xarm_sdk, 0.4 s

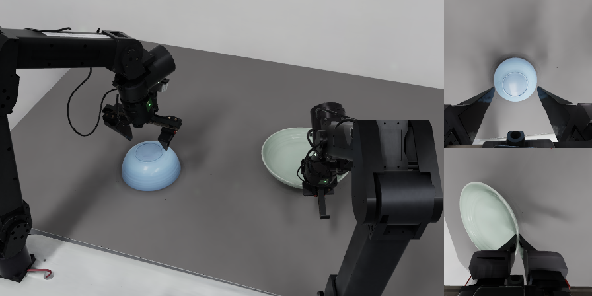R 319 -199 53, 42 14 -90, -86 -27 -44, 4. L 316 160 91, 19 -2 -98, -9 -100 0, 84. Camera -414 -226 803, 71 21 -67, 29 -96 0
right.set_servo_cartesian([318.7, -199.5, 52.8, -154.0, 0.4, -72.2])
right.set_gripper_position(39)
left.set_servo_cartesian([316.4, 159.8, 90.5, 179.9, -10.9, -5.1])
left.set_gripper_position(844)

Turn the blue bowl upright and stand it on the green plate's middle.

right.set_servo_cartesian([322.9, -198.2, 50.5, -152.9, 0.3, -72.2])
right.set_gripper_position(0)
left.set_servo_cartesian([317.4, 160.7, 91.4, 180.4, -11.3, -4.9])
left.set_gripper_position(849)
